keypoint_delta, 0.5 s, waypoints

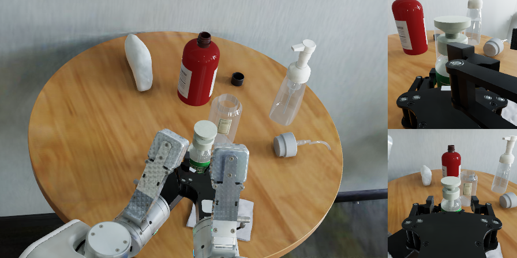R 103 607 499, -1 19 98, 100 0 1, 57. L 96 671 557, 51 19 84, 86 0 -51, 44. Camera 717, 10 73 68, 99 -13 0

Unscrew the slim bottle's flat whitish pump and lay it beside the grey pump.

R500513553500500501500499501 L502500500463500521539500476
